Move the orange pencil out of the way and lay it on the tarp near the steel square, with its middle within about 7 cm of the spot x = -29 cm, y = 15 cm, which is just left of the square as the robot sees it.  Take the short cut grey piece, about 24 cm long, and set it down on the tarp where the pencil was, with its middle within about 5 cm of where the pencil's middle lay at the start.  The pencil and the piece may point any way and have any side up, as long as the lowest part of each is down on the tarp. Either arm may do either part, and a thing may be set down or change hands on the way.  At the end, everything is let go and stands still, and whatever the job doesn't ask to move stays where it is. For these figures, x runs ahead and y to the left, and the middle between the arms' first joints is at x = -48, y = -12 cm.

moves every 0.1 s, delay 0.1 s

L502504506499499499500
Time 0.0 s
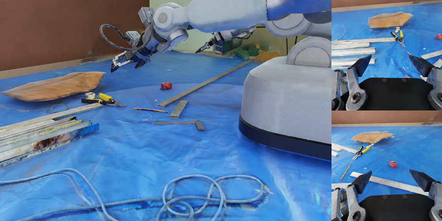C519 R541547623419555520525501597102e682484568 L461547487443556560573500569102e584492402

L505508512498499497500
L511516528496497493500
L513522538494494490500
L518523549493493487492
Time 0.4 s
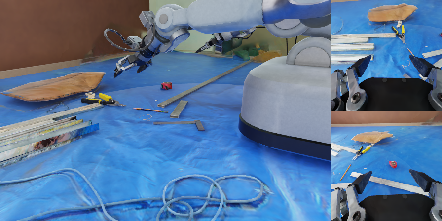C519 R541547623419555520525501597102e682484568 L464553492445564553569499573102e581494405

L516522549491492486492e421492482
L516522549490492485482
L521533541485491481487e373476493
L527542541482490477478e388489528
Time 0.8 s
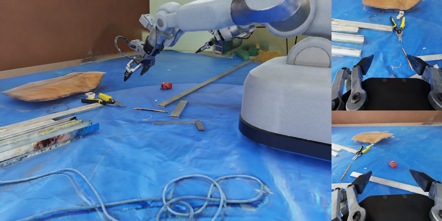C519 R541547623419555520525501597102e682484568 L468560509451576543559492581087e561496408

L525544538480489476484e407500555
L521542539480490478477e430508573
L514536542483491481484e453511582
L510535541488492485479
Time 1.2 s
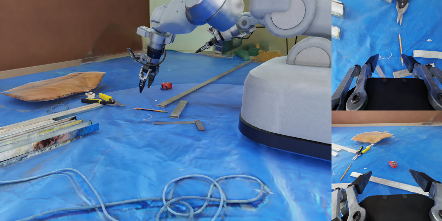C519 R541547623419555520525501597102e682484568 L478575525474595518543495590061e532496426

L508538535489492486486
L509540525491493489490e485498556
L504538518494495493500e483492542
L499529503496498497500
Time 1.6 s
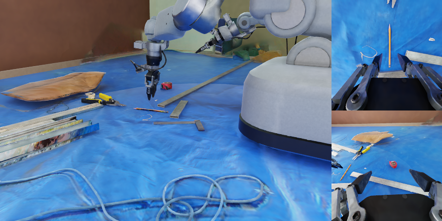C519 R541547623419555520525501597102e682484568 L483590540491600504534499594043e525499452

L499519499
L498509498
L500503500e492495501
Le492495500
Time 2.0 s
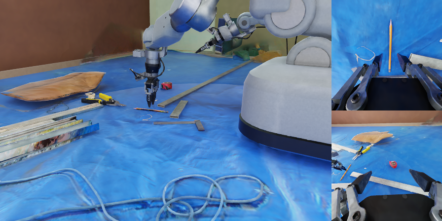C519 R541547623419555520525501597102e682484568 L483597540494600502532500595043e523498457

L497499499
hold
hold
hold
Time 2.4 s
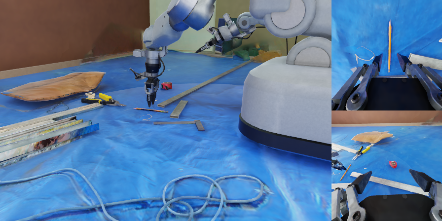C519 R541547623419555520525501597102e682484568 L483597540493600502533501595043e521497457

hold
L499504500500500500494
L499508500500501500494
L499511500499501500490
L500512501499501500493e485490504
L500510501500501500493e482487502
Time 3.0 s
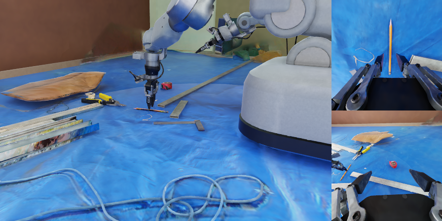C519 R541547623419555520525501597102e682484568 L483600541494600502533500594034e520496458

L495508496
L498507497
L500506499
L501503501500500500471e491493502
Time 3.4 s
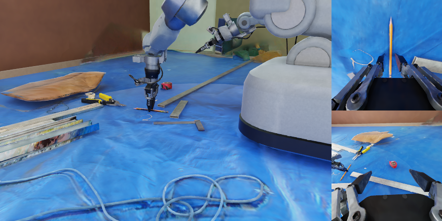C519 R541547623419555520525501597102e682484568 L482603540493600502534501594029e516493459

L501501500500500500471e491493501
L499501497499501501482
L500501499500500500493
L500501499500500500493
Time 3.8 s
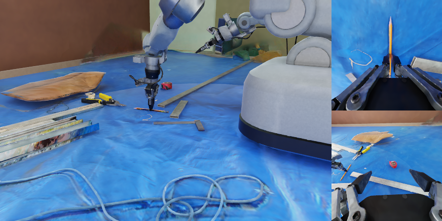C519 R541547623419555520525501597102e682484568 L482603541493600502534501594007e514491459

L501501499500500500493
L501494499
L501487499
L502476499
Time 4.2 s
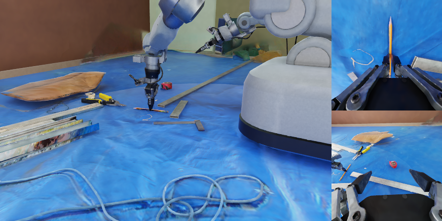C519 R541547623419555520525501597102e682484568 L482603540493600501534501594007e514491459

L504468498e485488483
L505472496e484486483
L503479495
L504489498
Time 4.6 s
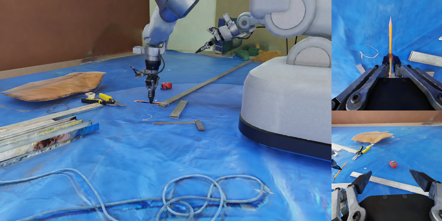C519 R541547623419555520525501597102e682484568 L484592537493600501533501594007e510488452

L502496501
L502499502
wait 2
L505499493500502500493
L509497485500504500493
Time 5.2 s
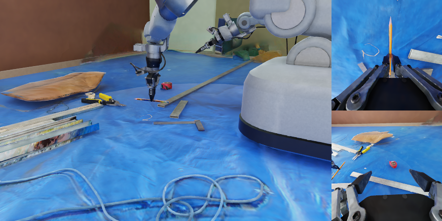C519 R541547623419555520525501597102e682484568 L484590536493600502534501594007e509487449

L517495468500511500493
L524493457500518500493e489479453
L529492451500523499493e487471450
L529491453500526500493
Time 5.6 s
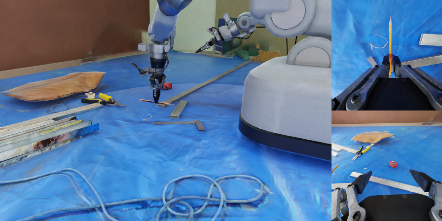C519 R541547623419555520525501597102e682484568 L491589522493600503550501586007e507482435

L527492456500526500493
L529495456500526499493
L529498455500526499493e491464469
L529499454500526499493e487459476
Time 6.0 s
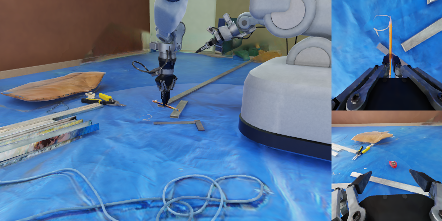C519 R541547623419555520525501597102e682484568 L501586503494600505579501562007e505470418

L527501453499526500493
L527503452499525500493
L530507450499523499493
L529510449499521499493e500475483
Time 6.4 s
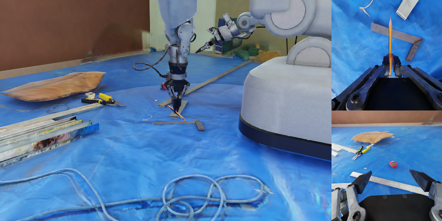C519 R541547623419555520525501597102e682484568 L511588484496600507596502529007e503457408

L526518456499515499493e498485492
L520524463499510499493
L511527476499504499493
L505529485
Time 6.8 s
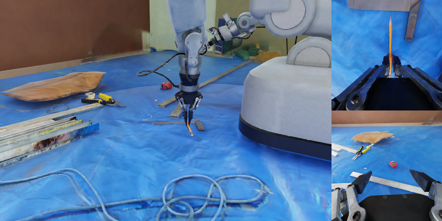C519 R541547623419555520525501597102e682484568 L520595469498600508600501509007e503453404

L502522495
L500514497
L499506498500500501517e493500509
L499502499500500500517e492497509
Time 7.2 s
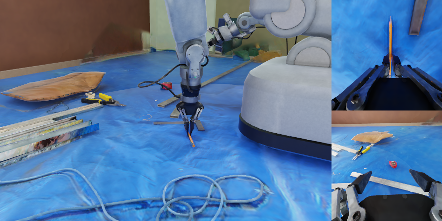C519 R541547623419555520525501597102e682484568 L521602466499600507600501510008e503456407

L498500499500501500513
L497500501
hold
hold
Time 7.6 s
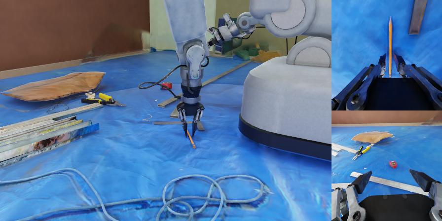C519 R541547623419555520525501597102e682484568 L521603466499600507600501509022e502456408

hold
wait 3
L500492500
L500485500
L501475507
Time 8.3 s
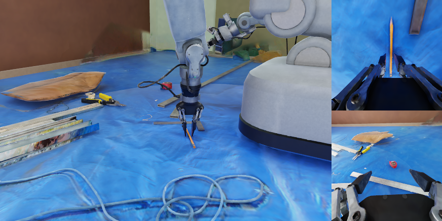C519 R541547623419555520525501597102e682484568 L521601466498600507600501509022e501454408

L501469514499501500500
L500473535499504500507e487495517
L498481552499506501507e480504535
L497491562499508501512
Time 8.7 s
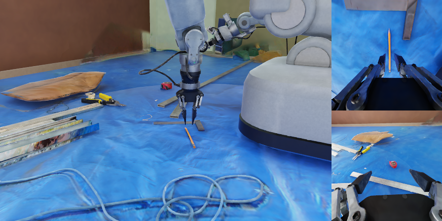C519 R541547623419555520525501597102e682484568 L521592474499600504600501506026e499451412

L497498563498509500508
L493502564497509501513e470498588
L489502561496510502509e475489597
L488502559495511503514
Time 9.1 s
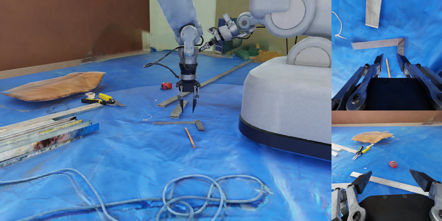C519 R541547623419555520525501597102e682484568 L522590496501600502600500496037e490455435

L488503559495511503510
L491503561496510502513
L488503560496508502508
L488503553497506502508
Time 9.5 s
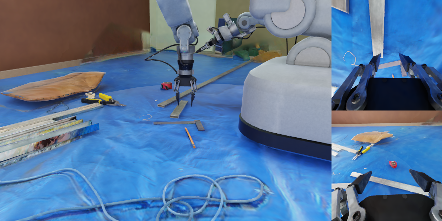C519 R541547623419555520525501597102e682484568 L521592524499600495598499479055e489450475

L488503546498505502505
L490502530499503502500
L492501519
L496501506
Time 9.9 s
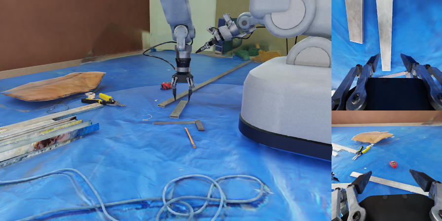C519 R541547623419555520525501597102e682484568 L519592541497600493596501473061e495446495

L499501501e503497507
L500500499e502497505
hold
hold
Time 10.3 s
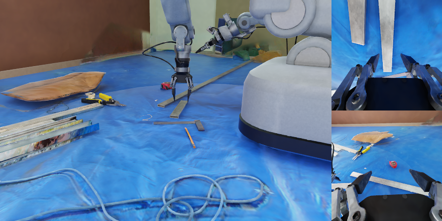C519 R541547623419555520525501597102e682484568 L518593542497600492596501473061e496446498

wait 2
L499506501
L498512503
L497517504
L497518504
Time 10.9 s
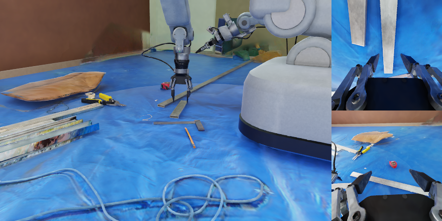C519 R541547623419555520525501597102e682484568 L517595543497600492596501473061e497447498

L497516503
L499514501
L500511500
L501508500
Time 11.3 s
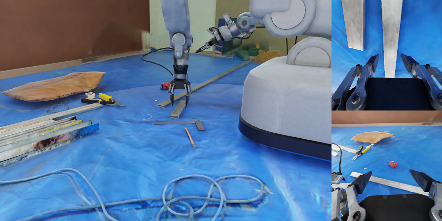C519 R541547623419555520525501597102e682484568 L516601544497600492596501473061e500452500

L501504500500501500460
L501502501500501500460
L501501501500500500460
L502501500500500499463
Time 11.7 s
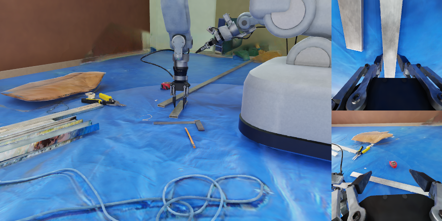C519 R541547623419555520525501597102e682484568 L516602543496600492596501472038e501454500

L502501500500500499463
L501501500500500500463
L501494500
L501487500
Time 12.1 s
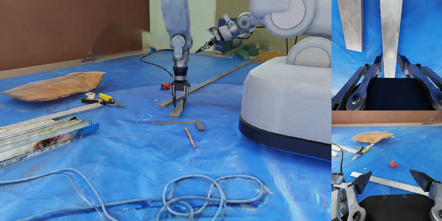C519 R541547623419555520525501597102e682484568 L516602543497600492596501472038e500453499

L498476500
L493468501
L490472501
L490480501
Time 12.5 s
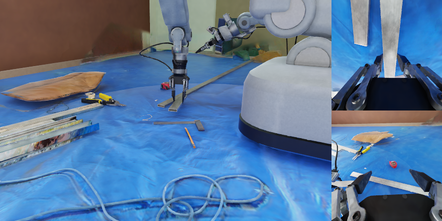C519 R541547623419555520525501597102e682484568 L514593543496600492596501472038e497447498

L495490500
L498496500e500493504
Le501496504
hold
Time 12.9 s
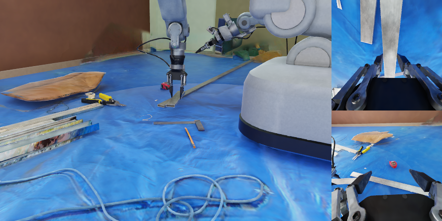C519 R541547623419555520525501597102e682484568 L513590543497600492596501473038e495442498

hold
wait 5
L496499500500496500490
L491498499500493500490
L481496499500486500490
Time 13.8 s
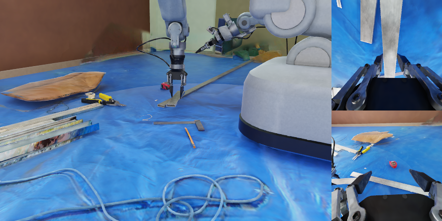C519 R541547623419555520525501597102e682484568 L512589543497600492597501475038e495442497

L475495499500479500490
L472495501500475501490
L472496501500474501490
L474498501501474501490
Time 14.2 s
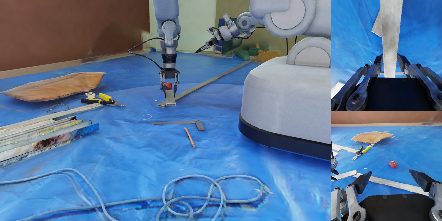C519 R541547623419555520525501597102e682484568 L504588542501600491600500506038e493442493

L475499500500473501490
L478502499500473500490
L477503500500474500490
L475507498500475501490
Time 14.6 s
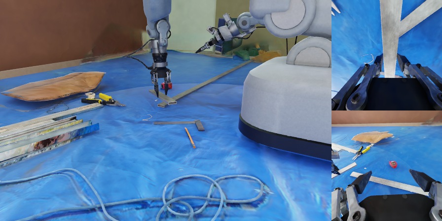C519 R541547623419555520525501597102e682484568 L496587542503600492592500539038e491444489

L475510499500476501490
L480519498500483500490
L482527499500489500490
L490529498500494500490
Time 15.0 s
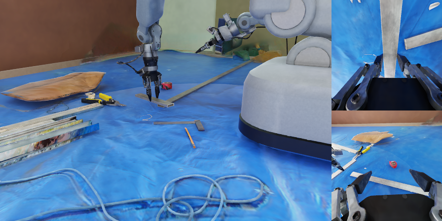C519 R541547623419555520525501597102e682484568 L486591542505600493575501566038e492449486

L496527499
L498519498
L498513498
L498506498500499500514
